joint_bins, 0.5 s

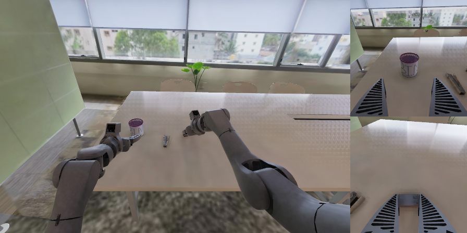R joints -34 2 -12 -71 2 -61 5, 641 -76 23, 68 19 -71, 27 -96 0, 51. L joints 80 2 -4 -133 -1 58 -4, 487 260 114, 91 0 -42, 0 -100 0, 119. Base. Camera -107 27 583, 86 -2 -50, -1 -100 2

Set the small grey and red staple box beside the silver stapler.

128 128 128 121 128 121 129 97 128 128 128 128 128 128 128 253 128 128 128
